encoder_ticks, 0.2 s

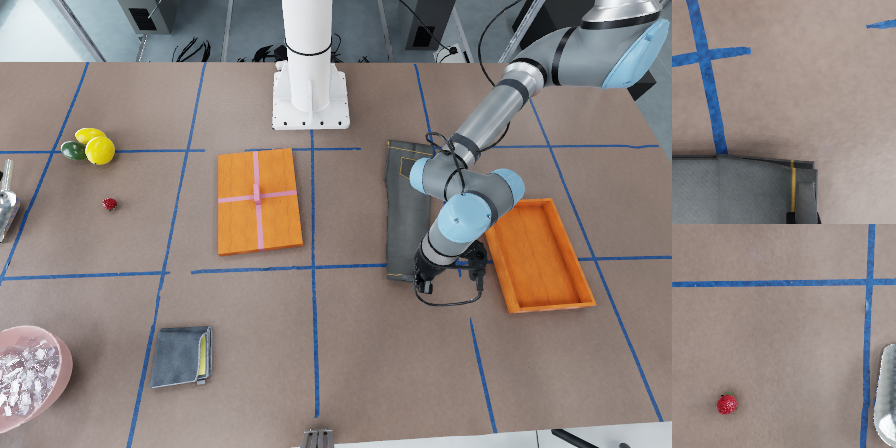R joints 83 -97 105 -92 141 9, 438 -711 219, -5 12 -99, -2 -99 -12, 88. L joints -49 -133 -67 -109 -118 -132, 652 256 57, 9 1 -100, 97 -21 8, 12. Camera 848 4 825, -42 6 -91, 5 100 4
2994,947,3243,1003,3648,2152,88,1495,536,1284,813,704,544,12

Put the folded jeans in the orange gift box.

2994,947,3243,1003,3648,2152,88,1498,614,1097,859,791,509,0
